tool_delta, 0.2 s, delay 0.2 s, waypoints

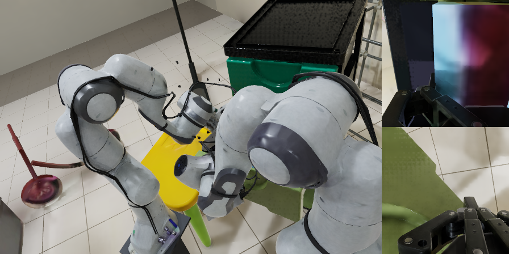R -31 891 566, 44 89 15, -88 46 -10, 0. L 48 802 721, 66 67 -35, -55 74 38, 80. Camera 1457, -16 65 75, 97 24 0

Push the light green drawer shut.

R503497502502500499499 L500500501500500500460
